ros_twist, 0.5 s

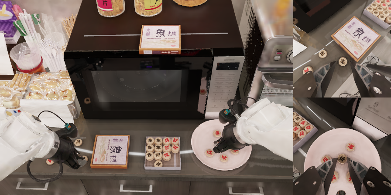R 524 -168 20, 33 27 -90, 63 -78 0, 25. L 464 273 27, 30 -30 -91, -70 -71 0, 37. Camera 2 0 847, 65 7 -75, 5 -100 -5

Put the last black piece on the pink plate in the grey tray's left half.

right_twist: {linear: {x: -0.004, y: 0.009, z: 0.069}, angular: {x: 0.00, y: 0.00, z: 0.01}}
right_gripper: {position: 0.021}
left_twist: {linear: {x: 0.000, y: 0.000, z: 0.000}, angular: {x: 0.00, y: 0.00, z: 0.00}}
left_gripper: {position: 0.038}
